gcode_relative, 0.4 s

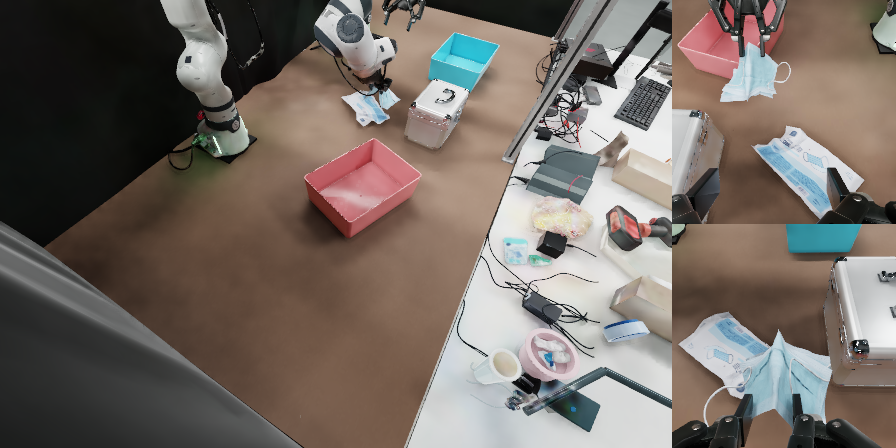R 458 -204 239, 0 63 -78, 100 0 0, 35. L 398 47 333, 1 -62 -78, -100 -2 0, 88. Camera 859 -1158 865, -29 50 -82, 85 52 2

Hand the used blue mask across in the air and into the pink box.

T1 G91 G1 X17.8 Y-56.1 Z1.7 A0.0 B0.0 C0.0 S0.4
T2 G91 G1 X0.5 Y0.1 Z-0.1 A0.0 B0.0 C0.0 S88.0
